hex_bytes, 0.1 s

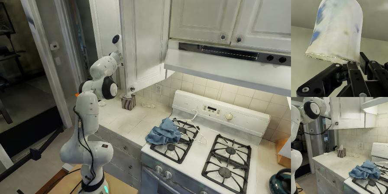R -24 399 1369, 53 50 69, -84 16 53, 10. Camera 980, 0 52 86, 100 0 0

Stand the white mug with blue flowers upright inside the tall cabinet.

80B80380B800800800FF0
